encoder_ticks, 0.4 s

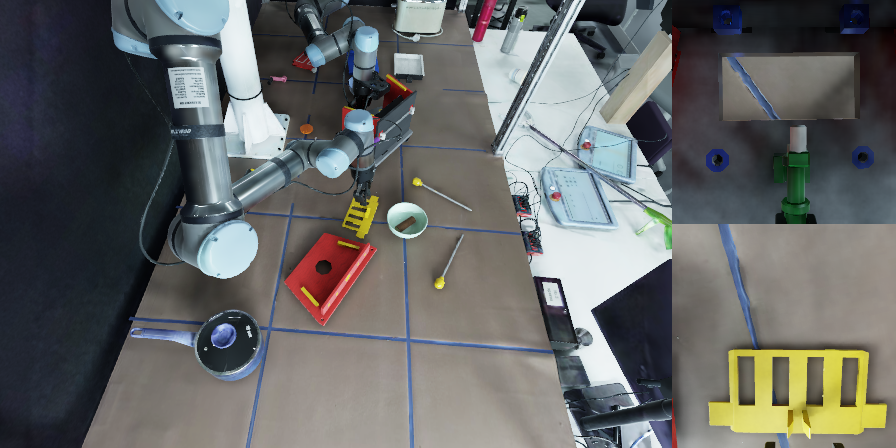R joints 42 -81 110 -80 110 -106, 456 -372 97, 14 -4 -99, 27 96 0, 41. L joints -30 -139 -90 -85 -111 -32, 425 26 112, 0 -2 -100, -61 -79 2, 15. Camera 404 -1125 1024, -3 57 -82, 100 7 1
2523,1121,3298,1141,3296,843,41,1711,468,1024,1080,789,1685,15

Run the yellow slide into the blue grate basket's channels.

2523,1121,3298,1141,3296,843,41,1713,470,1033,1070,790,1683,0
